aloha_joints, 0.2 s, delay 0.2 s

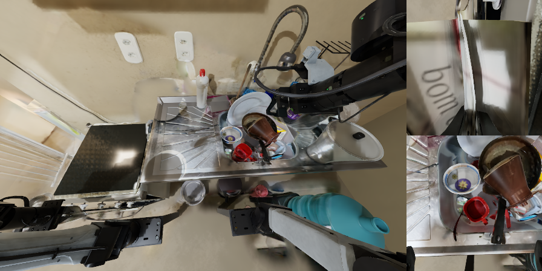R joints -13 78 98 -84 -6 -11, 277 -274 318, 46 1 -89, 0 -100 -1, 98. L joints 77 118 59 -32 0 -14, 72 541 -56, 0 -2 -100, 100 2 0, 9. Camera 62 -10 550, 52 -7 -85, -8 -100 3
[1.342, 2.068, 1.038, -0.560, 0.001, -0.246, 0.09, -0.218, 1.353, 1.706, -1.459, -0.110, -0.190, 1.00]

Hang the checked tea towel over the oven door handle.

[1.426, 2.244, 0.974, -0.300, 0.102, -0.143, 0.00, -0.218, 1.353, 1.706, -1.459, -0.110, -0.190, 1.00]
